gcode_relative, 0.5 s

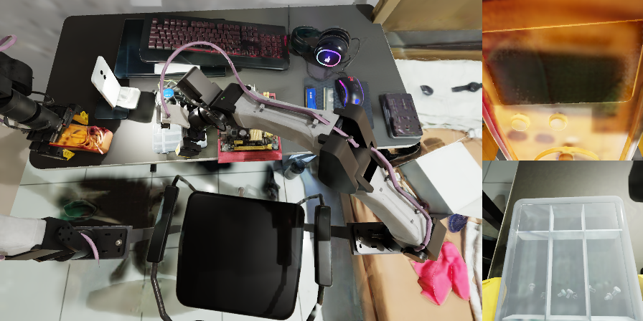R 296 180 23, -11 73 -67, 99 14 -1, 94. L 290 476 26, -1 -1 -100, 99 -16 -1, 94. Camera 56 5 547, 29 -2 -96, -1 -100 1

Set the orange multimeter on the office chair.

T1 G91 G1 X0.0 Y0.0 Z0.0 A0.1 B0.1 C-0.1 S54.8
T2 G91 G1 X-0.9 Y0.0 Z-0.3 A-0.1 B0.1 C0.1 S54.5
